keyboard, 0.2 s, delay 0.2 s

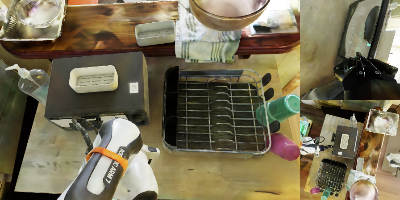R -184 721 250, -35 57 74, -26 -82 51, 0. Camera 871, -9 91 41, 99 10 0

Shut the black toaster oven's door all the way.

-
